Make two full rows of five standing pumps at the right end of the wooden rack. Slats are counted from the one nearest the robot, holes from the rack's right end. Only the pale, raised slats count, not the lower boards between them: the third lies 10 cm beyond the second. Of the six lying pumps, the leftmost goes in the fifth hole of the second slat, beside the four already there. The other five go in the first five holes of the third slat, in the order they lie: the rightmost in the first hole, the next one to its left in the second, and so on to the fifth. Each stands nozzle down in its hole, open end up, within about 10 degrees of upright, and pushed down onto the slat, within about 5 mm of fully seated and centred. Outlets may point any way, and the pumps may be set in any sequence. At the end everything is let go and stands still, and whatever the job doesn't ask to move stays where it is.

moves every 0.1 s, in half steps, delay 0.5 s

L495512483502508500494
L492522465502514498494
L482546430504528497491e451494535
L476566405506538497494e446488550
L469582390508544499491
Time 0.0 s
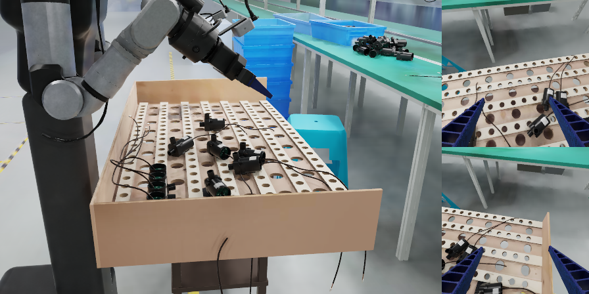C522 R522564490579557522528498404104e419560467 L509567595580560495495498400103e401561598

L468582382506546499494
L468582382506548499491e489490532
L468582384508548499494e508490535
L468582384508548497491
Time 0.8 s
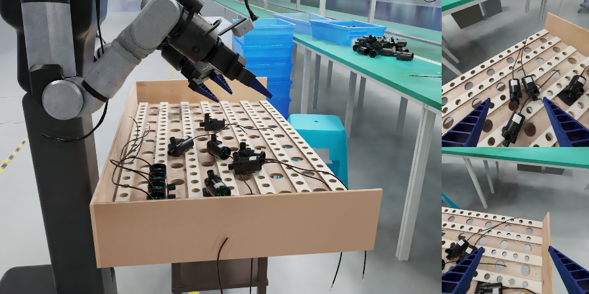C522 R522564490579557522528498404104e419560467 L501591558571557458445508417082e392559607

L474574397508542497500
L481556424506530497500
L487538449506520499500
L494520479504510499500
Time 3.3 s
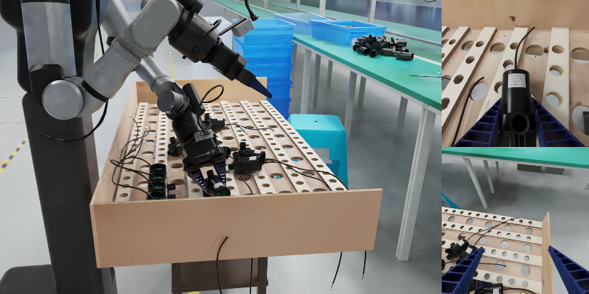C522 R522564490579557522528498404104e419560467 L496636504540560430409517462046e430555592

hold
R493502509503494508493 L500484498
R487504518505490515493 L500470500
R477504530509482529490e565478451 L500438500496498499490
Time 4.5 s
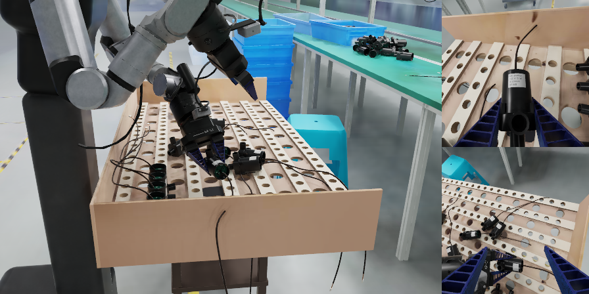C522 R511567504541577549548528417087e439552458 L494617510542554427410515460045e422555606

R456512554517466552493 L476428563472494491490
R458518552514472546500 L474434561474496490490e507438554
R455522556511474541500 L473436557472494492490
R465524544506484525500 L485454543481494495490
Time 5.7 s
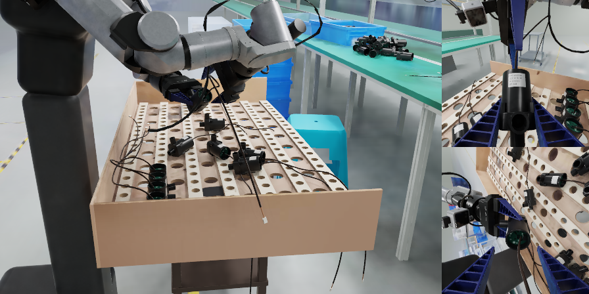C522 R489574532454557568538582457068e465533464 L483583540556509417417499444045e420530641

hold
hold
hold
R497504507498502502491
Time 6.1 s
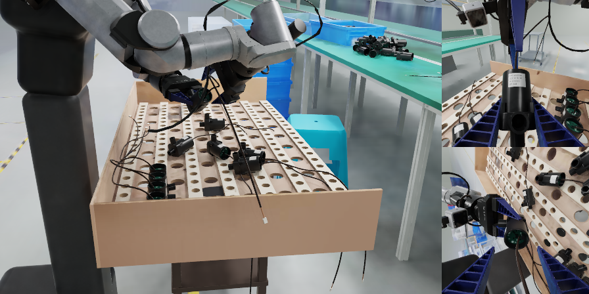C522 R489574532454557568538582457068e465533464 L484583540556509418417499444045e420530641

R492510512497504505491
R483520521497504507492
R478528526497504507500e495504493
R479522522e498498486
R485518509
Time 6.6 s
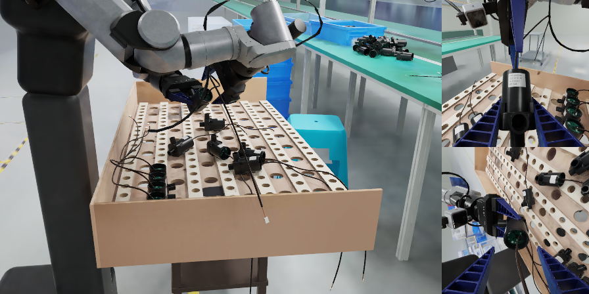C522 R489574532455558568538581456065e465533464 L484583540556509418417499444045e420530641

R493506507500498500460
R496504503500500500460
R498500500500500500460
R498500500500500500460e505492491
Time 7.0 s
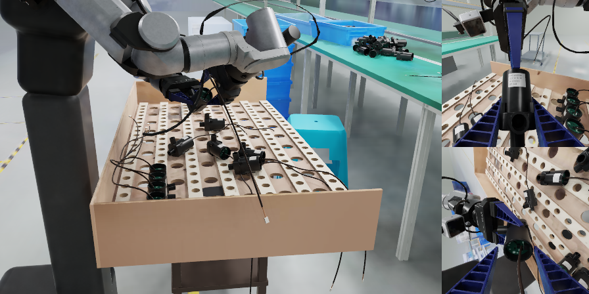C522 R486579537454557568534582454057e464534464 L484583540556509418417499444045e420530641

R498500500500500502460e506488489 L500500500500500500533
L500498500500500500533
R507492491 L492498513500500500528
R513482480 L482500527500500500508
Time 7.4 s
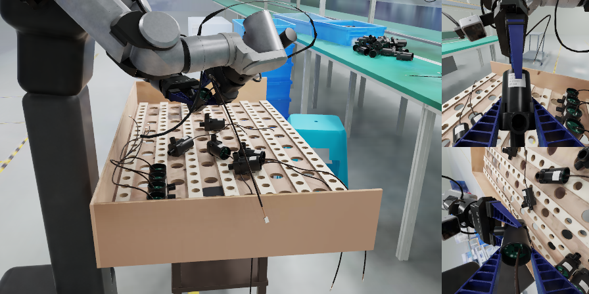C522 R485580537454558568534582453043e464534463 L484583540556509418417499444045e420530641

R519482454496492490490 L466500550
R519486434493482483490e520454462 L452498567
R509502419487470470490e516450453 L468512560505492505500
R499522409481462461490 L485524543507484507500
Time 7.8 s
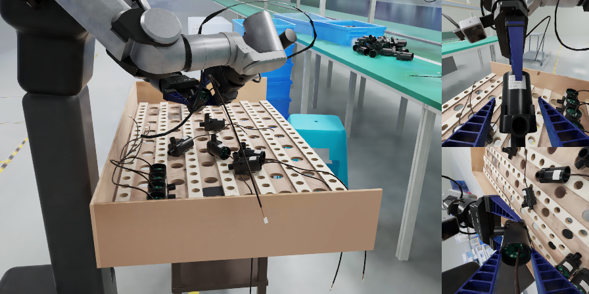C522 R485579537453557567534582453043e465532462 L484582540556508418417499444076e419528642

R488530407479454459490 L522544512512470512500
R486532405479454459490 L551564491517460515500
R484532405479454459490e484458432 L564564473515456518494
R482532406479454459490e479452426 L569570476515452518494e639528434
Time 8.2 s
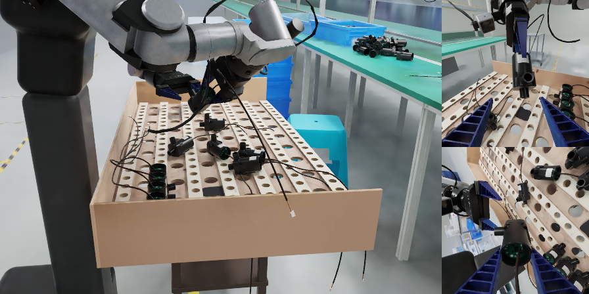C522 R488577524454567558550574455043e467527456 L477583552558510419419500442077e414526645

R481534402477452459490 L578578471518448521494e757488388
R478536404479452461490 L585604476534446523500e762486344
R475546409480454465490 L587612489546448523500e703492318
R473554411480458467490 L590600493546450519500e640500310
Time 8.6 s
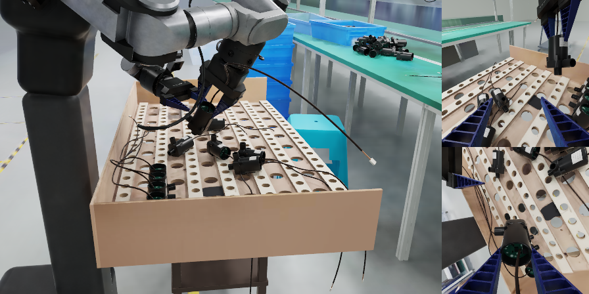C522 R487584505464588532583546468043e465521445 L486594552575523438436501423075e414532640

R471550434486470480490 L571562488532462511500e577502353
R470542454492480491490 L549528488517478503500e529504410
R480526477495490497490 L522514500506490501500
R480512489 L509502505
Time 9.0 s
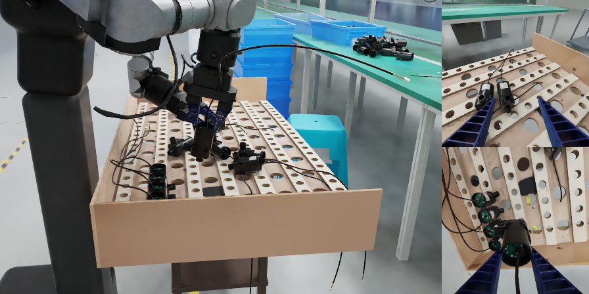C522 R487591485489599508599512494043e458515432 L499608546586539466464498407069e436537621

R485506496 L503500506
R485506496
R485506496
R485506496
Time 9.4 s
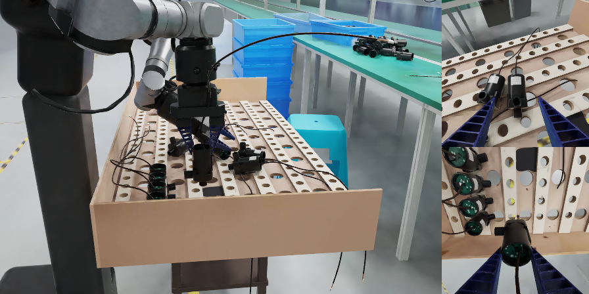C522 R486598475502600500599498510043e452513425 L509617543587548489482511402069e450537600

R491504495
R495502497
hold
hold
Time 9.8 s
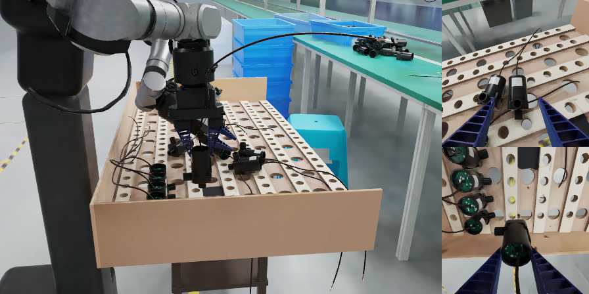C522 R485598475502600500599498510043e451513425 L509617543587548490483511402069e450538599

hold
hold
R499516496 L504514497498500498488
R501530494 L509528494494500499488
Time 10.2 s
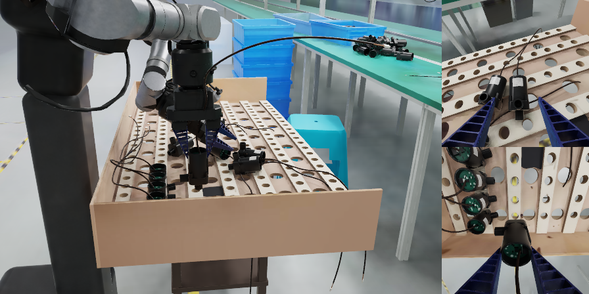C522 R484599475500600500599500510043e451513424 L509617544587547490483511402069e450538599

R498562490 L515550491492502499493
R496588490 L525562492491502497500
R490590491 L526564498
R493580495 L528556499e461540462
R496560499 L522538498e465532471
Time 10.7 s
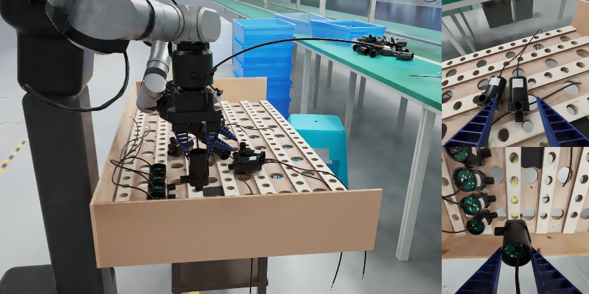C522 R484603474501600500599499510043e451516425 L511621543588546488482507402058e448540596

R496544499 L513528506
R498528500 L509512505500498500460
R496520499 L506504509500498498460
R496512499e490512502 L501500504498500500460
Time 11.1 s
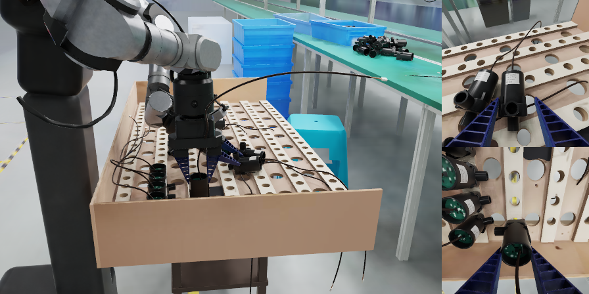C522 R484619473501600500599499510043e449522427 L516632541588545485481505402058e444545591

R496506501 L498502500500500500460
R498504500 L498502498500500500460
R498504500
R496504501
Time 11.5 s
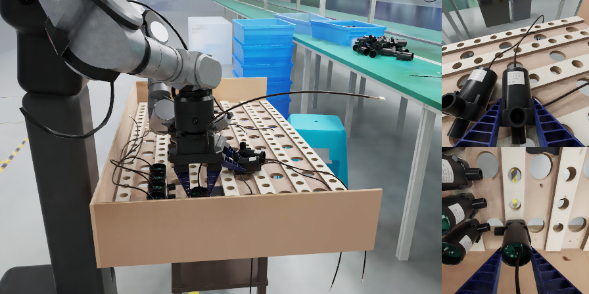C522 R484624473501600500600499510043e449525429 L518634542589544486482505402045e441548588

R496502501
R498502500
R496504501
R496502501500500500519 L498490500
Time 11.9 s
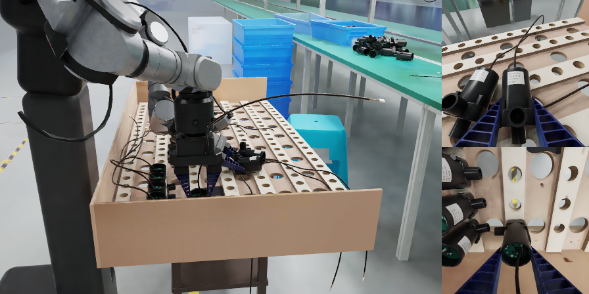C522 R484625473501600500599499510043e448526429 L518634543589544486482505402045e441548589

R496500501500500500519 L498478500
R496484501500500500520 L504450499
R498468500500500500506 L506428497
R502440514503506506500 L497422492495508497490
R507420527506512511500 L486424490493514493490
R517416552512524520500 L471434495494522489490
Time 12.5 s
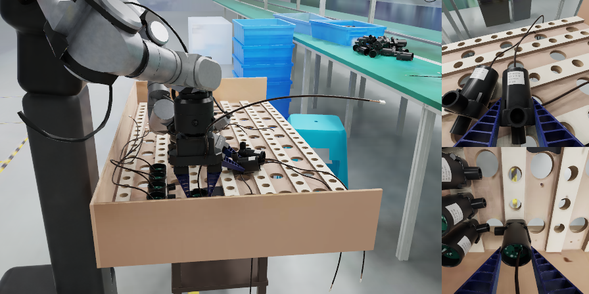C522 R484625473501600500599499510059e448526429 L517633543588545486482505402045e442547592

R516424568517534530500 L460440493492528487490
R522428582520540533500 L455446497490532488490
R522432583518542537500 L455444495489532486490
R523434585519544539500 L453446498491532485490
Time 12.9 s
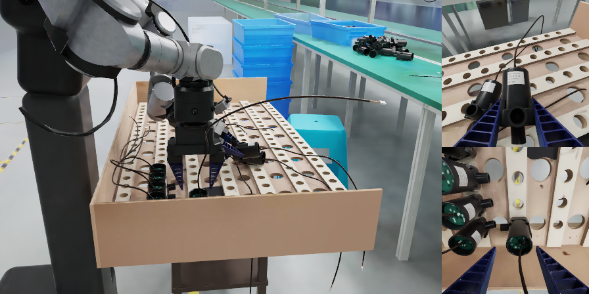C522 R483612477493600503600507503064e452522430 L515618543588542479476503403045e446540604

R520434584519544539500 L453448496491532485490
R518434584521544539500 L455448497491532485490e461484567
R519434586521544539500 L453446498491534485490e450486567
R518434584519542539500 L456448503490530488490
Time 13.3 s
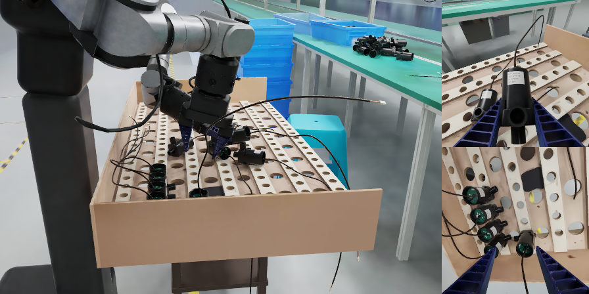C522 R485598492473594519593531481064e459521437 L506608542586532460457501410045e446535615

R519434586519542539500e523488541 L457446499489530486490
R510450582518536535500e515494530 L457448499491530485490e476478537
R502470575513530530500 L462450500493528485490e471480535
R492492558507518519500 L474464502494518491490
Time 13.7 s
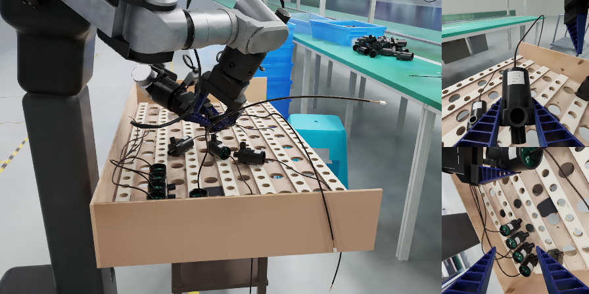C522 R489584509457579544570560461064e467521448 L495597541575520437436501423045e441530626

R488506538505510507500 L486474500495512493490
R489508518 L494484499497506494490
R493502507 L504492501e487502508
R497500505 L504494501e487504508
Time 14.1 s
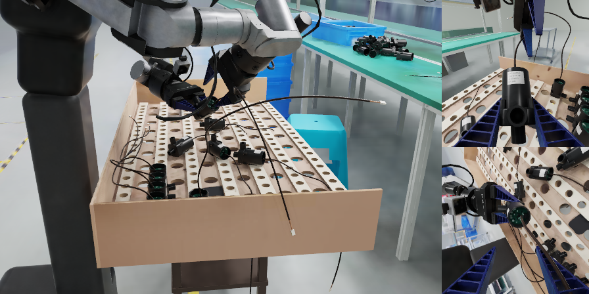C522 R491573527453560565540580455064e470521455 L485587541560509421420503440045e437525634

R496500503 L506494501
L504494499
L504494499
L502496500
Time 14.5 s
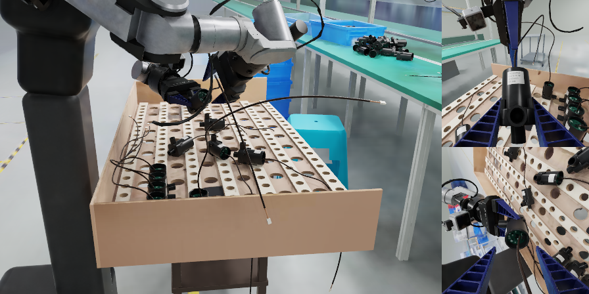C522 R490574531455558568536582455064e469523456 L483584540556506417417504444045e435524636

L502496500
hold
hold
hold
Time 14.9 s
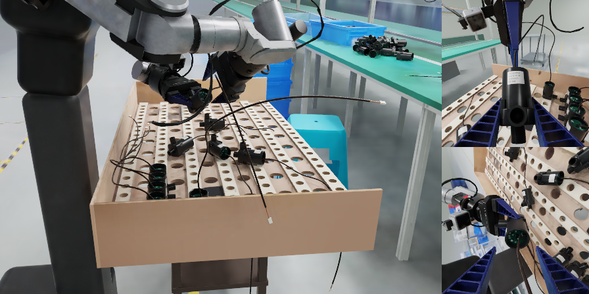C522 R489574532454558568536582455064e469523456 L483584541556505418417504444045e434524637

hold
R497506507498500502494
R492512512498502502494
R487522518498502502494
R480530524498502502500 Le477510508
R483524521 Le473512511
R488516514
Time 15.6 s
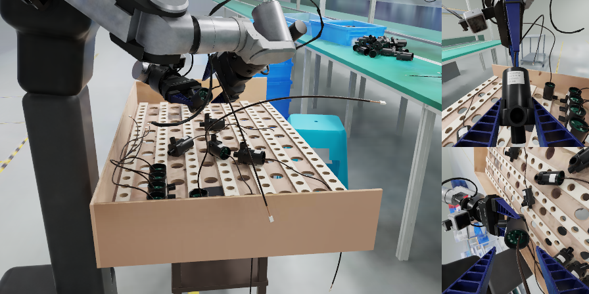C522 R489574532454557568535582455063e469524457 L484584541556505418417504444045e433524637

R495508507500500500460
R496506501500500500460
R498502498500500500460
R498500500500500500460
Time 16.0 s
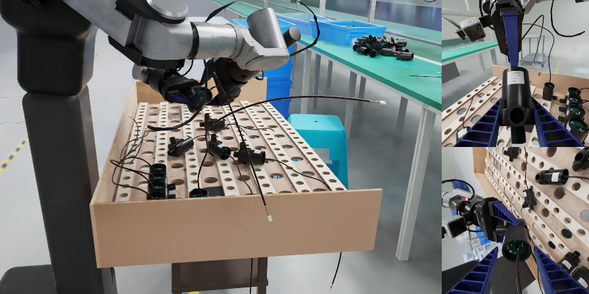C522 R486578537454557568533582454057e468526458 L484583541557505418418504443045e432525638

R500500500500498500460 L502500500500502500533
R500500500500498500460 L500500500500502500533
R507492491 L492500513502500500528e476502512
R513484480 L482502525502500502508e469498519
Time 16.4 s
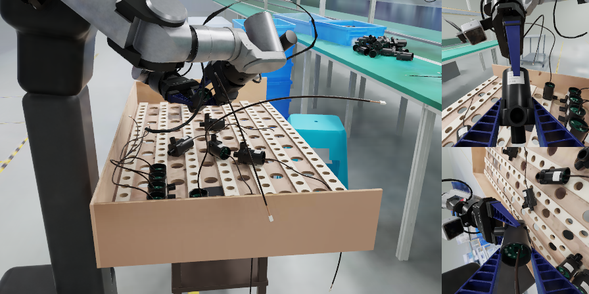C522 R485580538454557568533582454043e468527458 L483584541557505418418504444045e431525638

R519484456496492490490 L468502550
R521486442491484483490 L456498564
R511504431485470470490 L468514564503494506500
R498522427481458461490 L487524555506488511500e461488521
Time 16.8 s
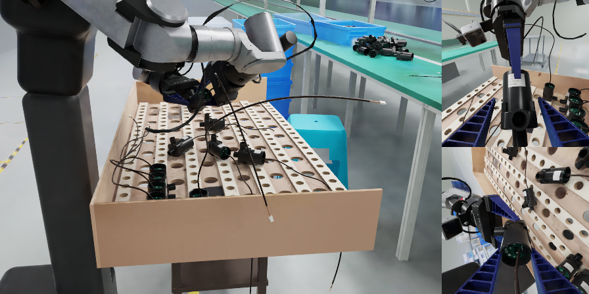C522 R485579537454557568533582454043e468526458 L483583542556505417417505444077e429524640

R490530427479454457490e504462463 L526546536514478520496e469502511
R490532427479452457490e499462458 L560562520519470527500
R489534425479452457490 L576564503519468529495
R488532429479452457490 L579568501519468529500
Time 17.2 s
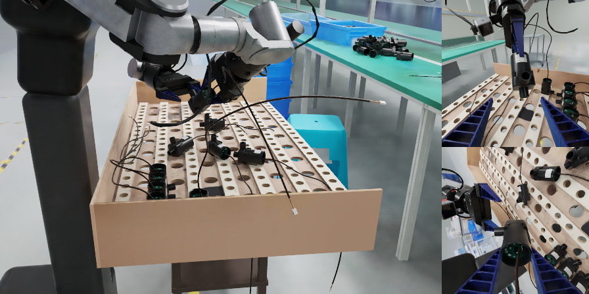C522 R488578526454566559548575454043e469522454 L477583553557506418418504443077e423522644

R488532427478452455490 L583568498519466529500
R486534427479452457490 L585572502519464531500
R483544426479454461490 L590576503523464531500e665466409
R483552426482456463490 L592576507527468530500e662456388
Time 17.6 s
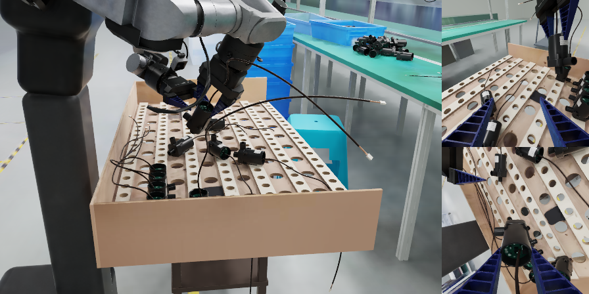C522 R486585511463587532582547467043e469515447 L488596559570528434432500427073e422523644

R486546440485468474490 L574550508523478518500e606466407
R485538458489478484490 L552524505513486508500
R496520478494490491490 L519514505505494505500
R496506490 L509502503e511494490
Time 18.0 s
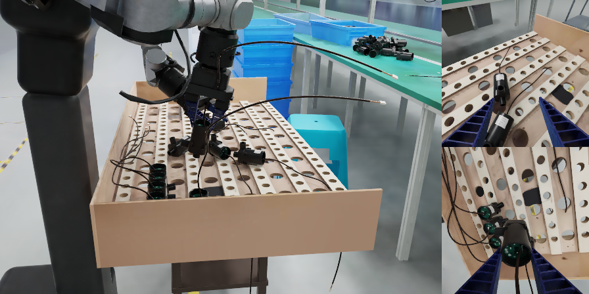C522 R485593496486599509599514493043e464512438 L503611559575551457453496412072e434526634

R504500497
R504500497
R504500497
R504500497
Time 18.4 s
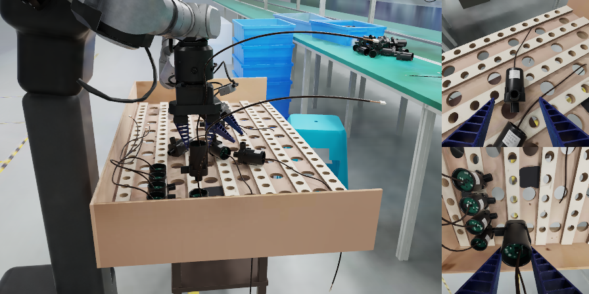C522 R482600487500600500600500509043e460512433 L514618560573563472463502407072e452521620

R504500497
hold
hold
hold
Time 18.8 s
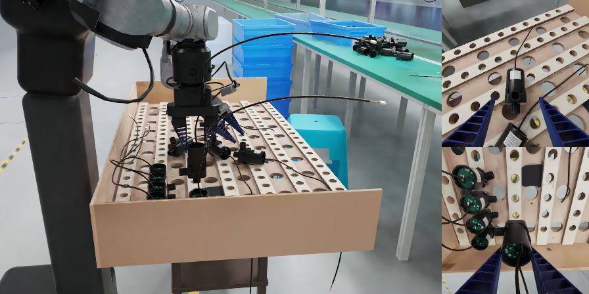C522 R482600487500600500600500509043e460513432 L514618560573563472463502407072e453521619

hold
R500514498 L506512497500500500492
R500530498 L513524494500500500492
R494560501 L521540492500502502500
R494584501 L531552491e507530456
R491584497 L533552492e502534453
R493572497 L529550493
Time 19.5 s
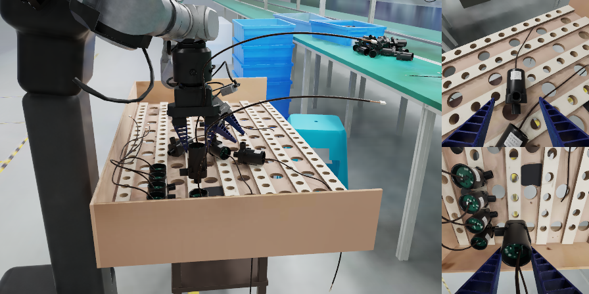C522 R484601486501600500600499509043e460514433 L514619560573563472463502407068e453522618

R494554501 L522536498
R494542501 L514522500
R500500500 L500500500
R500500500500500500490 L500500500
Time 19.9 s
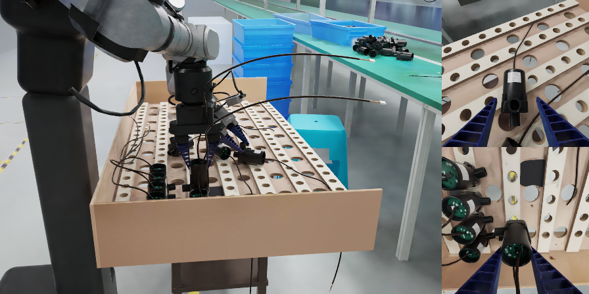C522 R483615486501600500600499509043e459519435 L519628557572563471462501408064e453527612

R498500502
R496496503
R496496503
hold
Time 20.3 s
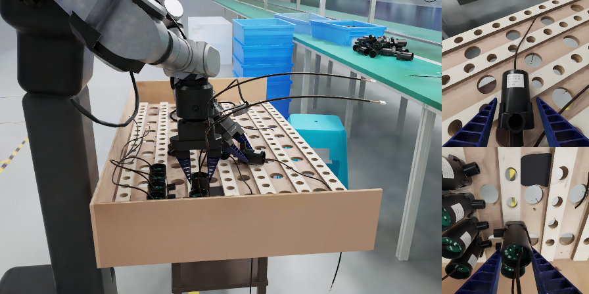C522 R484620486502600499600499510043e458523436 L522633557572563472463502407064e452532607

hold
hold
R498490502
R498482500
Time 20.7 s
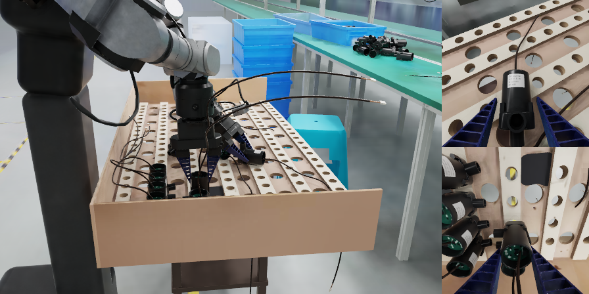C522 R484620486501600499600499509044e458522436 L522633557572563472462502407064e452532607

R500468502 L492488503
R500456502 L485474507
R501448504 L474450513
R499446504 L462432513
R497448507 L463436510491502506500
R495450509500498498490 L469448507481502509500
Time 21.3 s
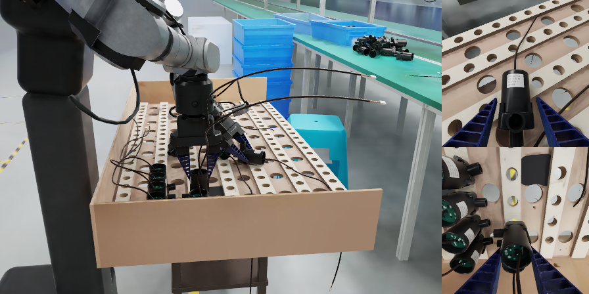C522 R484616486501600499600499509044e458520435 L522633557572563472462501407064e453530609

R497462507 L485470509479500510500
R497474507 L494488503482500511500
R498488502 L499498504491500506500
L503498506
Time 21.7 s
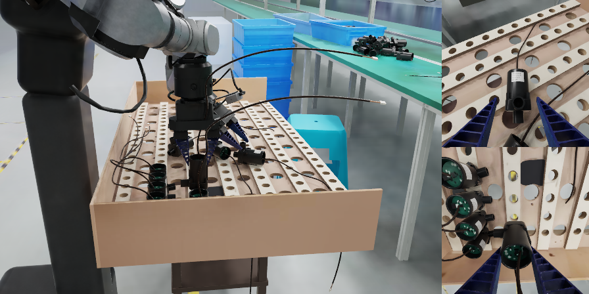C522 R483606486501600499600499509044e459516433 L515621560571564470462499407064e453522617

hold
hold
hold
R500508498502500498490 L508512499
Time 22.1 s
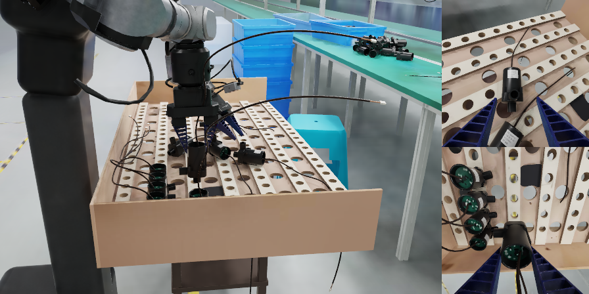C522 R483600487502600499599498510044e460513433 L513617561567564462463485408064e451518624

R500516498 L513524494
R493534497 L522542488498500498500
R494546499 L530556485
R493556497 L531558489
R496560499 L531552489
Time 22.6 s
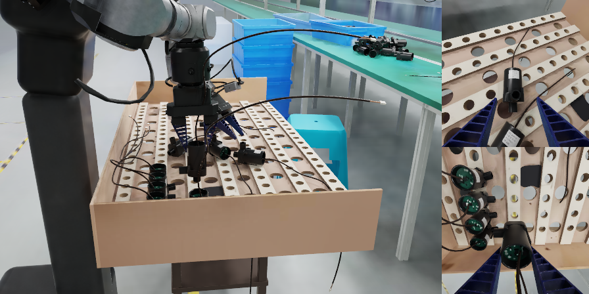C522 R483600487503600500599497510044e460514433 L514618561567564462463485408064e450520623

R494556499 L523538494
R494550499 L514526498
R496534499 L508512501500500500460
R496522499 L502504500500500500460
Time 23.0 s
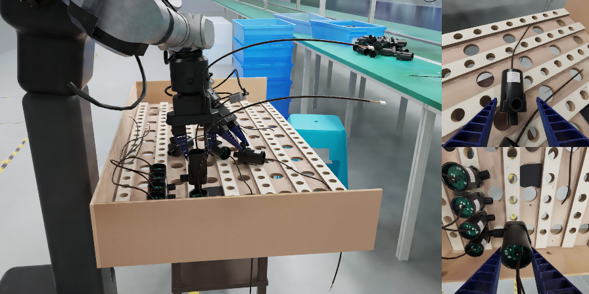C522 R483608487504600500599496510044e459517433 L519628557567563461462484409064e450528617

R498510500 L500500500500500500460
R496506499 L500502500500500500460
R496504499 L500502500500500500460
R496504501 L498500500500500500460
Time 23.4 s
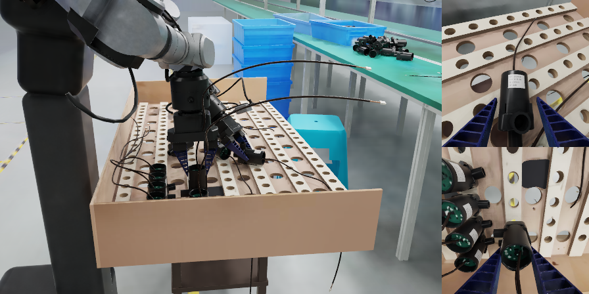C522 R483617487503600500599497510044e458521435 L523634556568563461462484409049e448534612

R498504500
R498504500
hold
hold
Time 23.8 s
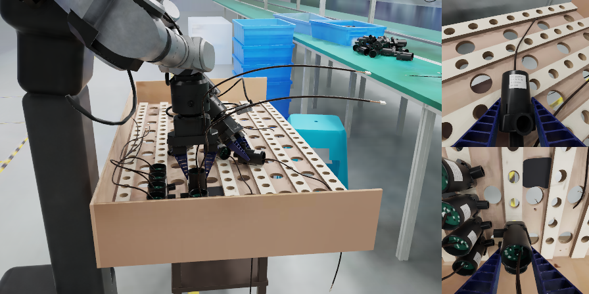C522 R482618487503600500600497510044e458522435 L523634556568563462462484409048e448534612

hold
hold
R500504500
R500508500
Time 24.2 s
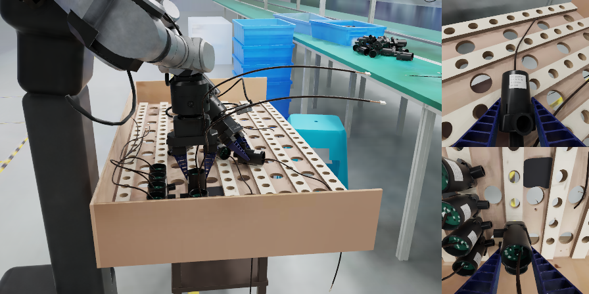C522 R482618487503600500599497510044e457522435 L522634556568563461463484409048e448534612

R498512500
R500508500
R500508498
R500508500
R498510500
R500506500
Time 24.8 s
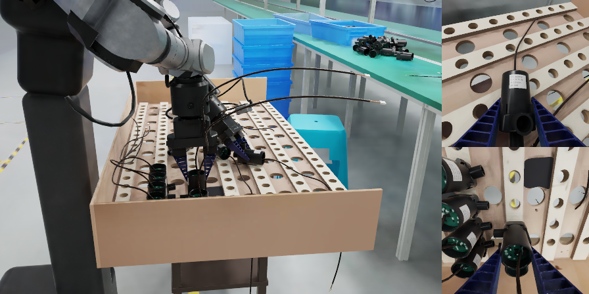C522 R482620487503600500599497510044e457523435 L522634556568563461462484409048e448534612

R500508498
R500510500
R500512500
R500506500
